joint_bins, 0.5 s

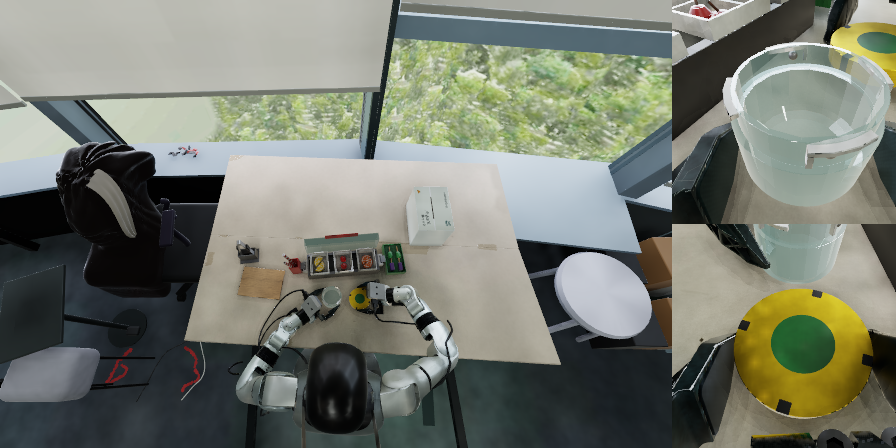R joints -44 -55 51 13 37 -4 57, 264 -67 30, -1 85 -53, 100 0 -2, 73. L joints -5 38 -25 -14 -25 7 -19, 265 35 22, 60 -76 -25, -78 -62 1, 68. Camera 62 0 1050, 43 2 -90, 3 -100 -1

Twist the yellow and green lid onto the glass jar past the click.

85 123 127 99 143 174 144 194 128 128 128 128 129 128 128 175
